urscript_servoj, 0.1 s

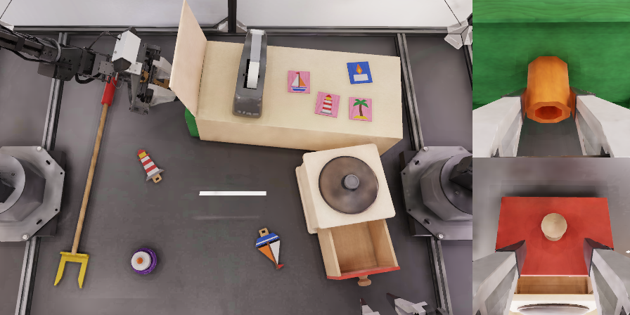R joints 61 13 21 -21 83 -31, -214 -258 107, 53 9 -85, -17 99 0, 44. L joints 58 22 43 -103 59 153, 231 115 63, -10 -92 -37, -99 11 0, 32. Camera -161 4 795, 30 -1 -95, 0 -100 1
servoj([1.0576, 0.2344, 0.3654, -0.3594, 1.4550, -0.5460]) # right
rq_move(70) # right
servoj([1.0123, 0.3863, 0.7575, -1.7997, 1.0326, 2.6789]) # left
rq_move(121) # left

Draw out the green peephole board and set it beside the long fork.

servoj([1.0366, 0.3771, 0.7719, -1.7800, 1.0413, 2.6808]) # left
rq_move(203) # left
